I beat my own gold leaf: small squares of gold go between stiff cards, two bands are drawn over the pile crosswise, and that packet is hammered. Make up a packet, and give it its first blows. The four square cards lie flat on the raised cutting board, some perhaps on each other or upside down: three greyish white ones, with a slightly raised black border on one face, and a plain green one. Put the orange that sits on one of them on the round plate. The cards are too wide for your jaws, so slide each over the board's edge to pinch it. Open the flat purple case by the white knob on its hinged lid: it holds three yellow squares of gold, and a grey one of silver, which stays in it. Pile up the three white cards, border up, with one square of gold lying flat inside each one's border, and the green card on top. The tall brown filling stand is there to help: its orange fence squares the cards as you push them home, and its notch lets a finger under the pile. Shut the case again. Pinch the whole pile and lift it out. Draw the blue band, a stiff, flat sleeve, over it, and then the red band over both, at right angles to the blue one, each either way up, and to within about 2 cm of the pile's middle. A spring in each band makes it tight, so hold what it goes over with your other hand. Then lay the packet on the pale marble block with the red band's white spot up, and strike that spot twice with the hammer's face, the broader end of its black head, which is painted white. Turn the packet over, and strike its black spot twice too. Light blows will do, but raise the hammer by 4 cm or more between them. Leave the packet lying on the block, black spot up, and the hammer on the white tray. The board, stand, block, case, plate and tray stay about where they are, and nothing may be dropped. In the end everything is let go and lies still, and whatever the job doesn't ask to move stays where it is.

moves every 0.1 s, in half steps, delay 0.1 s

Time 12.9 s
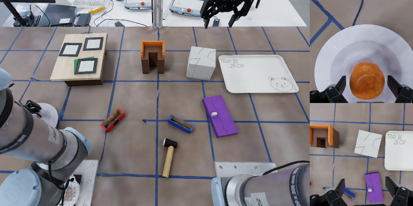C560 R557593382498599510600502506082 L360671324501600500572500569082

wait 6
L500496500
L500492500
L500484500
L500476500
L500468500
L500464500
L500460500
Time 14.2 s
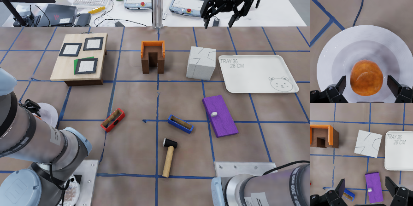C560 R557593382498599510600502506082 L360668324501600500572500569081

L500458500
L500458500
L498456500
L498458500
L498458500
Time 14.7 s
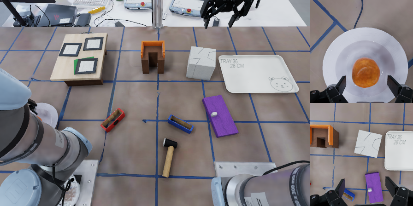C560 R557593382498599510600502506082 L360662324501600500572500569081

L500466500
L500472500
L500482500
L500488500
L498494500
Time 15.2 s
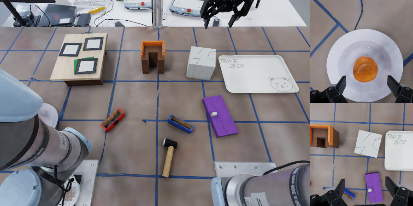C560 R557593382498599510600502506082 L360658324501600500572500569081

hold
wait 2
R498510498498496498500
R496536490496486492500
R491578476491468482500
R487626458483448469500
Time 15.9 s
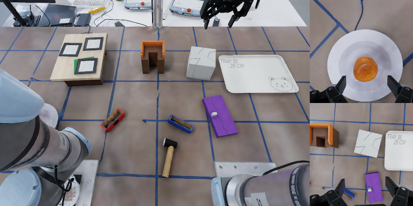C560 R556594381499600510600501508082 L360657324501600500572500569081

R484670435477428457500
R485704411470408447500
R488726388462390439500
R493678406468412451500
R500680390464402447500
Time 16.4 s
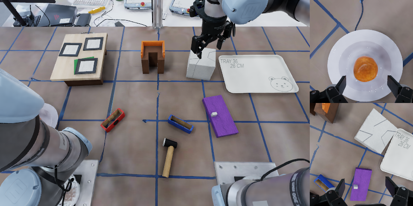C560 R554619371519598501587483546082 L360657324501600500572500569081

R508676376458396443500
R519680359452384434500
R527674347446376430500
R537656345444376428500
R543628353446384432500
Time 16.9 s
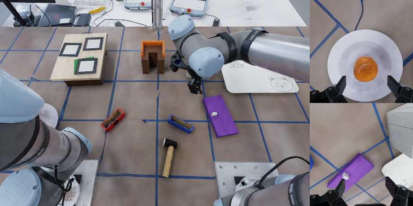C560 R555646352549587499542478588082 L360657324501600500572500569081

R544600371450396438500
R539572393458416447500
R530548423469438461500
R522528451479460473500
R513516472488476486500
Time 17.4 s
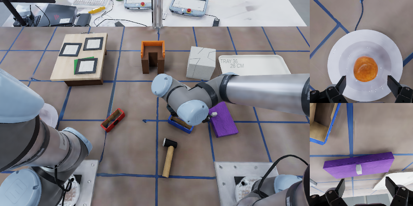C560 R561661334571570511489496599082 L360657324501600500572500569081

R506508486494488492500
R502504492498494496500
R500502496
hold
hold
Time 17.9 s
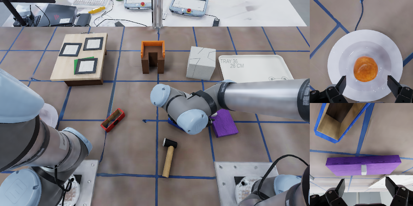C560 R562663331573567514481500598082 L359657324501600500572500569081

hold
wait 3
R502502502500500500460
R504504502500500500460
R508508502500500500460
R514510502
